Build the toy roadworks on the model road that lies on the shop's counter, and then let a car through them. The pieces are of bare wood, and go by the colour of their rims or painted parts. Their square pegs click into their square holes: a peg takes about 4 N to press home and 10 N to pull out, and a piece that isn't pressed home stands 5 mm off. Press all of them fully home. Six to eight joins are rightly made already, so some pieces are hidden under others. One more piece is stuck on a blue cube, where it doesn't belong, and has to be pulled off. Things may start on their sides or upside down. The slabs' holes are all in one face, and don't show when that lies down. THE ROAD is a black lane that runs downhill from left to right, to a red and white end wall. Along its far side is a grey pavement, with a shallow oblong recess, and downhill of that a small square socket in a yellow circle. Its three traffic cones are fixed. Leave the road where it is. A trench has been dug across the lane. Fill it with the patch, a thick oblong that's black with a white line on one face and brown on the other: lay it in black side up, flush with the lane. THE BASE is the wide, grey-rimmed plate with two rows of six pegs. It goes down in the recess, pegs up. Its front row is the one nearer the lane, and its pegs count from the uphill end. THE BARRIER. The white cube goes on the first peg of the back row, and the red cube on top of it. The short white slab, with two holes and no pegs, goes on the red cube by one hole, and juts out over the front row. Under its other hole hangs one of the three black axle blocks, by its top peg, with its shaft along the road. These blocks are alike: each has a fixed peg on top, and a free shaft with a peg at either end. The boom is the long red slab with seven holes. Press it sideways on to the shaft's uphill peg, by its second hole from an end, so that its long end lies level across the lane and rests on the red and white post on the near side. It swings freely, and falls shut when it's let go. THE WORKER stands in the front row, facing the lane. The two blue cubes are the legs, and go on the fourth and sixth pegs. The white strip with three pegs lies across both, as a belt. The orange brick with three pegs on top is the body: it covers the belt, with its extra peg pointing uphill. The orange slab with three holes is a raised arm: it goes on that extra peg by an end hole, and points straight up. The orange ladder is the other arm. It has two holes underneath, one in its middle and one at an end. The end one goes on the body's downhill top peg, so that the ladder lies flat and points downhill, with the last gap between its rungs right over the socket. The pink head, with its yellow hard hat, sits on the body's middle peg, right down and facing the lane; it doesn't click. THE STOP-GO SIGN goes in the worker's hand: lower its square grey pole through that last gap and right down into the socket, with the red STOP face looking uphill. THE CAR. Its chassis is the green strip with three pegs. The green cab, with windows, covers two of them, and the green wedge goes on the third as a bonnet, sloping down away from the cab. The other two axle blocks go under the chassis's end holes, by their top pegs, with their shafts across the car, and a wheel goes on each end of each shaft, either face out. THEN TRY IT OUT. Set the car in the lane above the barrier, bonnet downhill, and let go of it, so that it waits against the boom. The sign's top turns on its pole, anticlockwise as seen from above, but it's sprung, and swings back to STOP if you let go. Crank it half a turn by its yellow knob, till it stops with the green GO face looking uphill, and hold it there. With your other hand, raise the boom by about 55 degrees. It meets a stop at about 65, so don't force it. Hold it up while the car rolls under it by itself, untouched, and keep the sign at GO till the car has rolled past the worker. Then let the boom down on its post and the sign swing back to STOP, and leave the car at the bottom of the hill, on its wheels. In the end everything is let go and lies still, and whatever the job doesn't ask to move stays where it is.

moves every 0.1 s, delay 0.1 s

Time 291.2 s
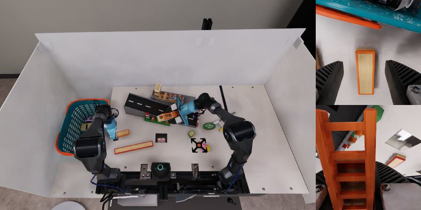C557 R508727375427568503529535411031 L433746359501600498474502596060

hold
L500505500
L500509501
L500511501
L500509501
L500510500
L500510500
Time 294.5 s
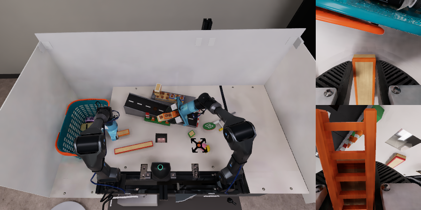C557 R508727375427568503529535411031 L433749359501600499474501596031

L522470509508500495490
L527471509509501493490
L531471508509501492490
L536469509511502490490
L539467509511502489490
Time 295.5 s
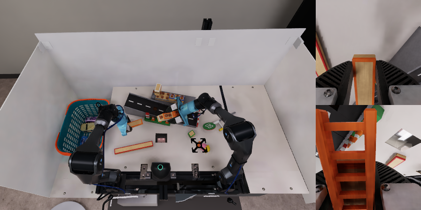C557 R508727375427568503529535411031 L457729364522595522476484596031

L540465503512503487490
L540464501512503486490
L539463500512503486490
L538463497511503486490
L538464495510503486490
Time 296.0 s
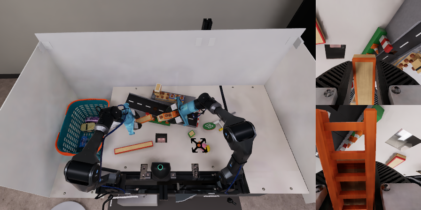C557 R508727375427568503529535411031 L472718364539586533477474594031

L537465494509503486490
L535468493508502486490
L531471493507502487490
L526475494506501488490
L521479495505501490490
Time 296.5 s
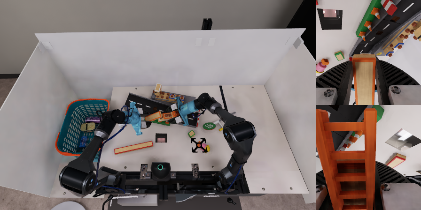C557 R508727375427568503529535411031 L485707362553575539476469592031

L517482496505501492490
L515486497504501494490
L513488498504500495490
L512490499503500495490
L511491499503500495490
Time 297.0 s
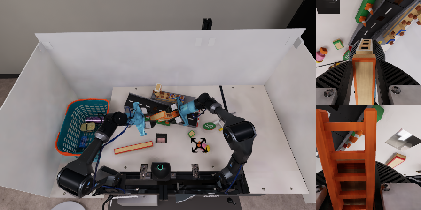C557 R508727375427568503529535411031 L491704361559569541475467591031

L511491499503500495490
L511491499503500495490
L509492500502500496490
L506492500502500497490
L504493500
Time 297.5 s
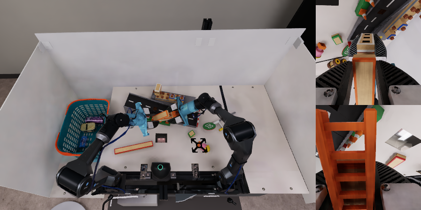C557 R508727375427568503529535411031 L495703361562566542474467591031

L503493500
L502493500
L502494500
L502494500
L501495500
L500496500
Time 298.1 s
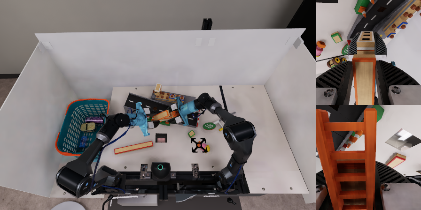C557 R508727375427568503529535411031 L495702361563565543473466590031

L500497500
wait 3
L503501502
L505502503
L506503504
L506506505
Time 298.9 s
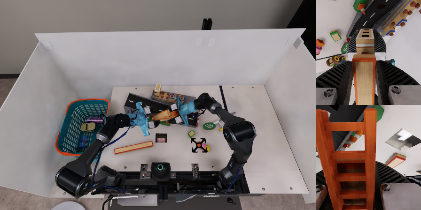C557 R508727375427568503529535411031 L496701361563564543473465590031

L506508505
L506508504
L504507503
L502506502
L501506501
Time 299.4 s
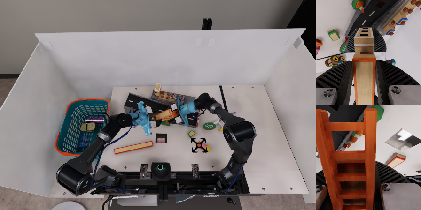C557 R508727375427568503529535411031 L498702362563564544473465590031

L501505501
L501505501
L501506501
L500504501
L500503500
hold
